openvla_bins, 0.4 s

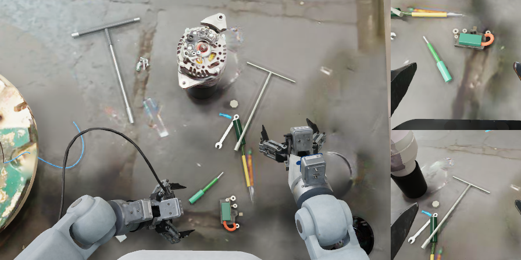R 204 -18 1261, -12 -64 76, 99 -14 4, 101. L -13 190 1329, 67 2 74, 20 96 -21, 101. Camera 1456, 0 -22 -97

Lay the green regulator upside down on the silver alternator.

128 128 128 128 128 128 255 151 139 155 125 130 154 255
